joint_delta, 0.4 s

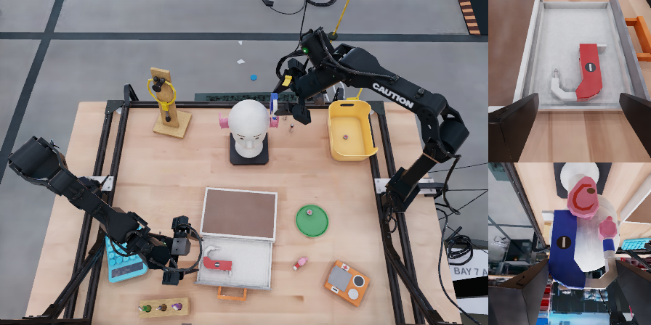R joints -42 94 87 -48 -29 146, 214 -94 258, -2 70 -71, -100 -3 0, 64. L joints -36 93 35 8 -22 -24, -164 131 57, -6 -71 -71, -100 8 1, 78. Camera -308 -17 1031, 40 2 -91, 1 -100 -1

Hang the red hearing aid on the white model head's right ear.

R500498480519500502459 L500500500500500500501
